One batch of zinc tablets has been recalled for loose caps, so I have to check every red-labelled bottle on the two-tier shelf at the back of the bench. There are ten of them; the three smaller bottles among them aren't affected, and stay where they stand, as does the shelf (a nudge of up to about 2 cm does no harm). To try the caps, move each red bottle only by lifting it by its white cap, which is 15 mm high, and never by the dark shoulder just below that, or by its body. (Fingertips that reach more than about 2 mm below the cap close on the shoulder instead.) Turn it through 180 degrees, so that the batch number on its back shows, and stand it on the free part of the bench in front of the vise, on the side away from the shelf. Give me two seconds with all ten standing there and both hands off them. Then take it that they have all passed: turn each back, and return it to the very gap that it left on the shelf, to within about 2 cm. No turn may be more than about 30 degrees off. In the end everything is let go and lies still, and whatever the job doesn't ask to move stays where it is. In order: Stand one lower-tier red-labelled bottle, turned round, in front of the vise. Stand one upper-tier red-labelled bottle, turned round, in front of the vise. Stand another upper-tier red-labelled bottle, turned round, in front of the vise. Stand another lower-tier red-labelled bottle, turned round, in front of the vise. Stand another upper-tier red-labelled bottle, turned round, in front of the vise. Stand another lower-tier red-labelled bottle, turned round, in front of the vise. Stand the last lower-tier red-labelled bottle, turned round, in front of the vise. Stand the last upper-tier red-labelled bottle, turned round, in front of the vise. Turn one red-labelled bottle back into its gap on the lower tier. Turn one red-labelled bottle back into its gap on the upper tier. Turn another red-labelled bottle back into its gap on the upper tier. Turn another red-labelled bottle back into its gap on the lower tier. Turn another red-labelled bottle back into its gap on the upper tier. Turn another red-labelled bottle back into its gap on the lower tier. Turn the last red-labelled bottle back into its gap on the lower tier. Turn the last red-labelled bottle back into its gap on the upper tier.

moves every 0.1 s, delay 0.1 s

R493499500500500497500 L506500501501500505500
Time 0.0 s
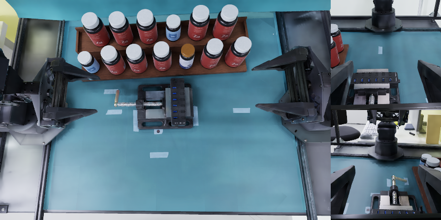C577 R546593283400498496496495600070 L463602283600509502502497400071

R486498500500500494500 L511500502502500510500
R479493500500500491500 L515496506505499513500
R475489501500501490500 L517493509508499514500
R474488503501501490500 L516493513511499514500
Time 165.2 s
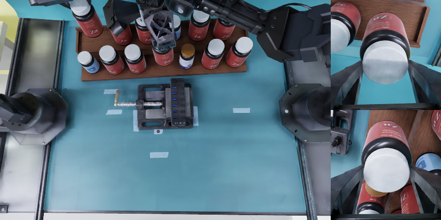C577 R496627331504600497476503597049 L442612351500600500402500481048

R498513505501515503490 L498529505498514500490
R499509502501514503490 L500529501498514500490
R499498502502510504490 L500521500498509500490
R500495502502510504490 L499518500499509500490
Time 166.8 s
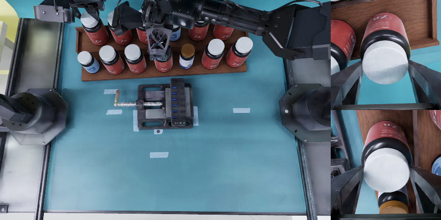C577 R497640331502600498508502600049 L442628352500600500401500512048

R498499501 L500503498
R498499501 L500504498
R498499501 L501503499
R498499501
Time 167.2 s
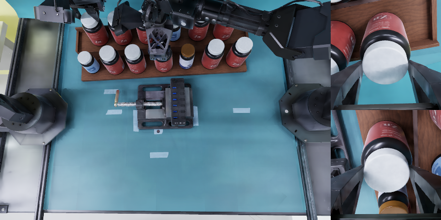C577 R497640331501600498508502600049 L442629352499600499401500512048

R499499502
R499499502
R498499501501501501518 L501501500499500500519
R498499501501501501518 L501501500499500500519
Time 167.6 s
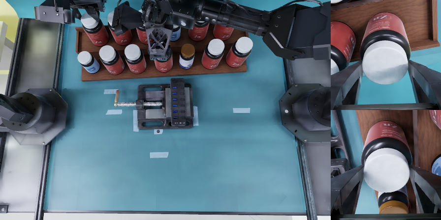C577 R497640331502600497508502600053 L442629352500600499401500512052

R498498501501501501512 L500500499499500500514
R499495502
R499495501
R499495501
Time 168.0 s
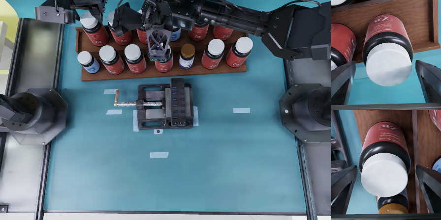C577 R497641331502600498509502600065 L442629351499600498401500512066

R499495501
R499487501 L500489501
R499479501 L500480501
R499470500 L501464502
R499466500 L501452502
R499465500 L500453501
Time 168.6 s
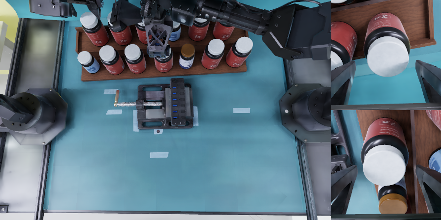C577 R497633331502600498509502600065 L442621352498600496401499513066

R499466500 L500459500
R500477500 L499473500
R501488499 L499484500
R502492499 L500490501
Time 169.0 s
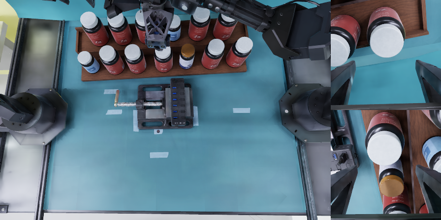C577 R497624331501600498509501600065 L442612352498600496401499513066

R501493500 L500492501
R501492499 L500492501
R501493500 L499495501
R500497500 L499496500
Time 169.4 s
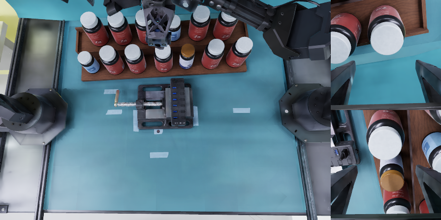C577 R498621331502600498509502600065 L442611352499600497401499513066

hold
hold
R499498500
hold
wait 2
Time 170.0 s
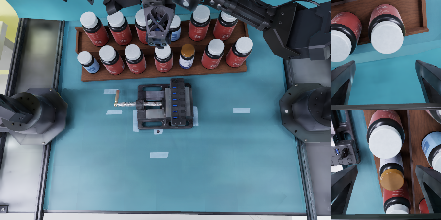C577 R498621331501600498509502600065 L442610352499600498401500513066

hold
hold
hold
hold
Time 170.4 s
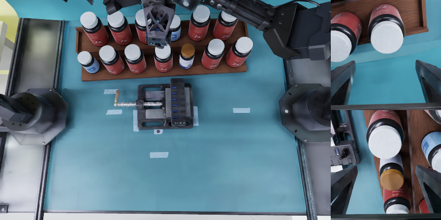C577 R498621331501600498509501600065 L442610352499600498401500513066

hold
hold
hold
hold
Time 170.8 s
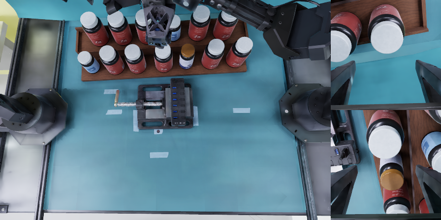C577 R498621331501600498509501600065 L442610352499600498401500513066

hold
hold
hold
hold
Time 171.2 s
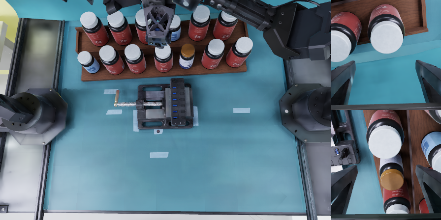C577 R498621331501600498509501600065 L442610352499600498401500513066

done
